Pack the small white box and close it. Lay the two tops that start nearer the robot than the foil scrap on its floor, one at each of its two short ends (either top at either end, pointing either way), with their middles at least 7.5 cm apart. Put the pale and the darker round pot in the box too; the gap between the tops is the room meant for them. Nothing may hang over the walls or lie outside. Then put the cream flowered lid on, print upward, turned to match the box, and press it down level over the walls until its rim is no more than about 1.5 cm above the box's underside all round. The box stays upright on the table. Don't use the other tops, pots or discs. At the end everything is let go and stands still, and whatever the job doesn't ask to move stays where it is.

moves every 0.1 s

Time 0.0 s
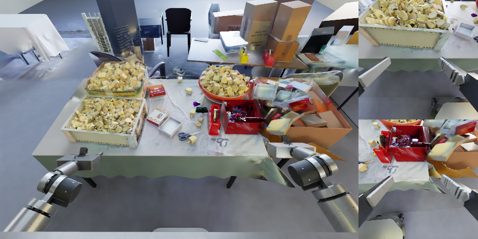C548 R613670365503569572600497499078e617633249 L394685357498567574600502502078e393636237 E500548

R501502494499504501500 B500500503
R501501490499509503500
R503505478497519506500e486503491
R505508468495526508500e478503490
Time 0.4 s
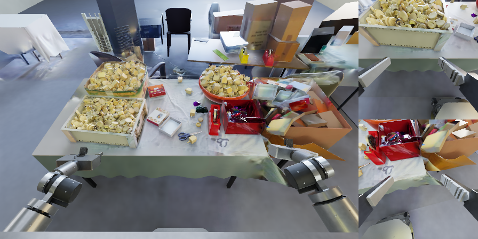C548 R616672358514573567597502477078e612634247 L394685357498567574600502502078e393636237 E500548

R506510461493530509494
R506511458493534510494
R506511458493535510495
R506511458493534510500e485499502
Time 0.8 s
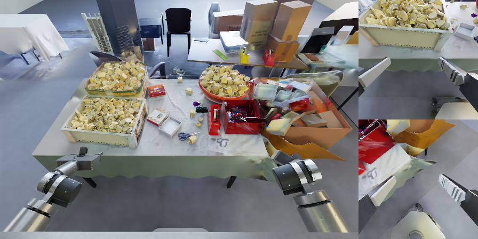C548 R619678340532583545572509432071e599634245 L394685357498567574600502502078e393636237 E500548

R506511457493534510500e494499504
R508511457493534510500
R506511458493534510494
R506511458493534510494e498499508
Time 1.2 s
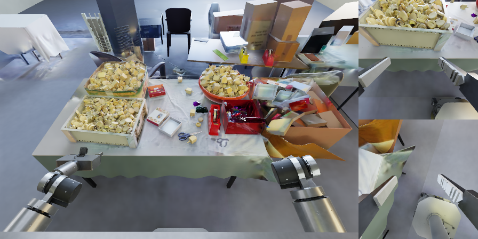C548 R623683321536592517527507404066e595634247 L394685357498567574600502502078e393636237 E500548

R505510462494532510495e506500507
R507510465494529509500
R504507475496521506500
R502504485498513504500
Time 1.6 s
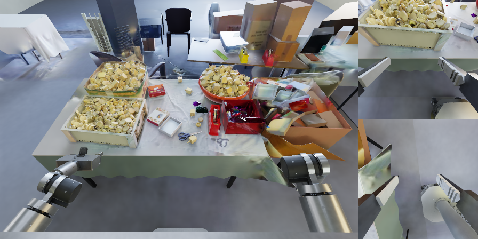C548 R627687307530595497489500401063e596634249 L394685357498567574600502502078e393636237 E500548

R500501494499506502500e508501500
Re509501499
hold
hold
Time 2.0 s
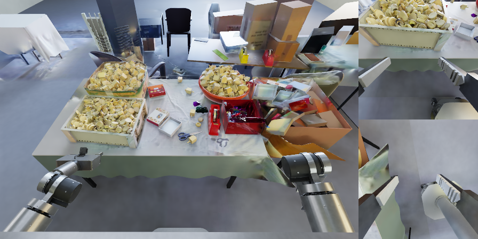C548 R626687307528596495486499401063e597634250 L394685357498567574600502502078e393636237 E500548

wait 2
B505499505
B510498511
B515497515
B518497518
B519496519
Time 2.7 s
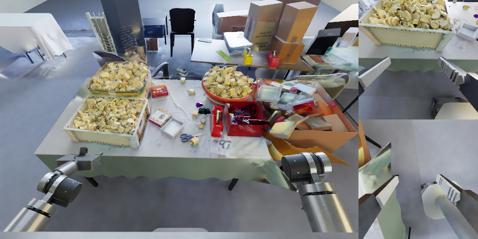C548 R624691307528596495485499401063e595639251 L393690361499567574600502500078e390641241 E500548

B519496520
B519496520
B519495520
B520495520
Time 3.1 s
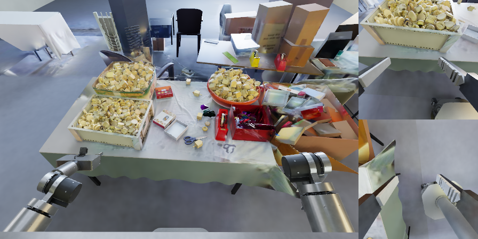C549 R623689304528596495485499401063e594636248 L392687357498567574600502501078e389638237 E500548

B520495521
B520495521
B520496521
B519496520
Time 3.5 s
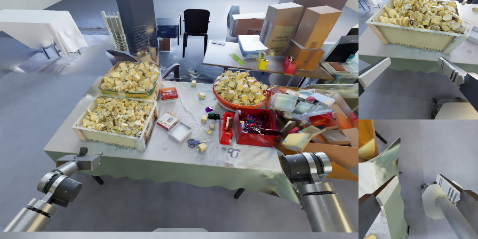C549 R624686303528596495485499401063e595633246 L393685356498567574600502500078e390635236 E500548

B519496520
B519495520
B519495520
B519495521
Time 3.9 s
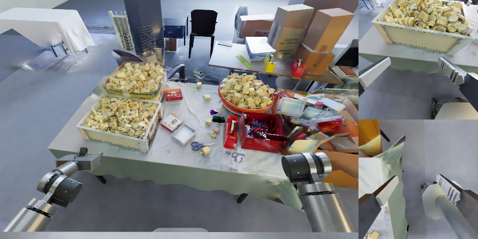C548 R622686305528596495483499401063e592633249 L392684361499567574600502499078e387635241 E500548

B519495521
B519495521
B519495520
B519495520
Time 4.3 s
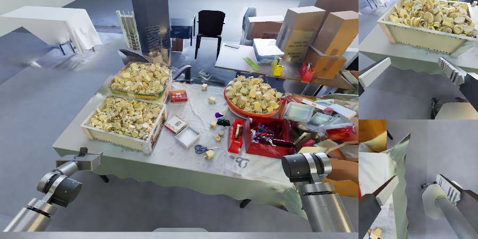C548 R625687307528596495484499401063e595634251 L394685361499567574600502500078e390636242 E500548

B520496520
B520496520
B520496521
B519496521
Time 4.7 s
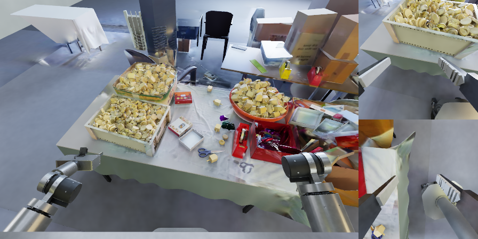C549 R621690302528596494482499402063e591637246 L391688360500567574600502498078e385639240 E500548

B519496520
B519496520
B519496520
B520496520
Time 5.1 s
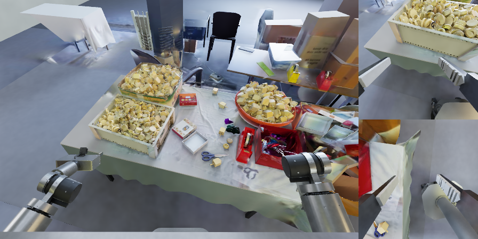C549 R622684301528596495484499401063e593632244 L392683355499567574600502500078e388634236 E500548

B520496521
B520496521
B520496520
B519497520
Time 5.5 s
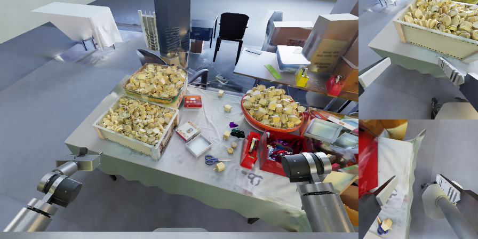C548 R620683306528596495485499401063e590631249 L389682359499567574600502500078e385633239 E500548

B519497520
B519497520
B520497521
B520497521
